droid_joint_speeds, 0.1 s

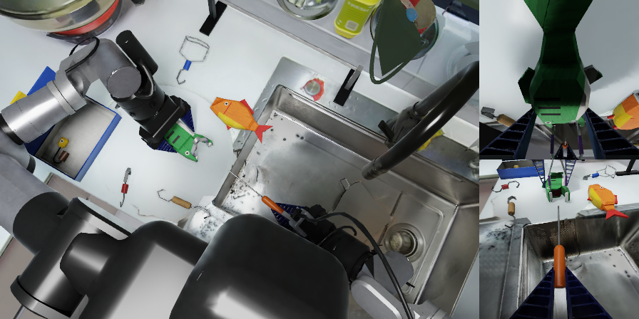R joints -32 -71 70 -129 107 -11 56, 223 -19 224, 16 86 -48, 98 -18 0, 16. L joints -10 69 -10 -109 93 81 -12, 266 260 219, -7 -41 -91, 98 -19 1, 65. Camera 116 23 1203, 17 9 -98, 47 -88 0

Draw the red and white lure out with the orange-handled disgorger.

[-0.09, -0.10, 0.12, -0.02, -0.19, 0.11, -0.17, 1.00, 0.00, 0.00, 0.00, 0.00, 0.00, 0.00, 0.00, 0.45]
